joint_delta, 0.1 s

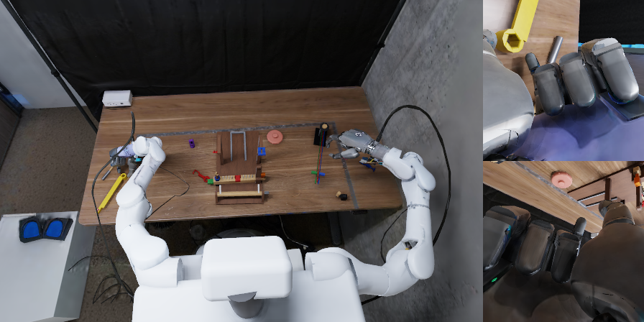R joints -67 -64 23 -82 0 50 39, 491 -369 273, 15 39 -91, -95 -21 -25, 25, tips -60 -149 236, -57 -180 235, -27 -148 136, -6 -149 133, 15 -156 127. L joints 1 35 76 -47 57 46 -68, 546 544 29, -61 29 -73, 44 90 -1, 40, tips -57 147 230, -56 197 230, -23 156 128, -5 159 123, 14 165 116. Camera -113 17 1304, 48 -2 -87, -4 -100 0

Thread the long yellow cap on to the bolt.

R500500500500500500500501t500499500i500500500m500500500 L509506495492495506503503t500501500i500500500r500500500
